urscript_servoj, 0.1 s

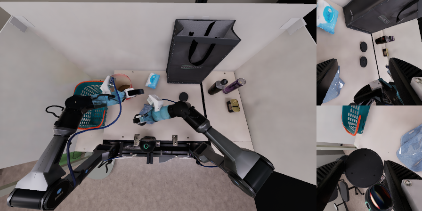R joints 39 84 -64 53 54 -6, 177 68 204, -8 78 -62, 33 -57 -75, 74. L joints -4 71 -58 -61 58 17, 301 88 258, 42 -77 -48, -17 -58 79, 93. Camera 110 -25 690, 28 0 -96, 1 -100 0
servoj([0.6838, 1.4620, -1.1156, 0.9183, 0.9385, -0.1020]) # right
rq_move(56) # right
servoj([-0.0659, 1.2448, -1.0146, -1.0688, 1.0052, 0.2996]) # left
rq_move(5) # left

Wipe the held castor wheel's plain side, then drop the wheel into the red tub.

servoj([0.6270, 1.4538, -1.2138, 1.0867, 0.8891, -0.0296]) # right
rq_move(106) # right
servoj([0.0048, 1.1515, -0.9918, -1.2030, 1.0489, 0.3722]) # left
rq_move(2) # left
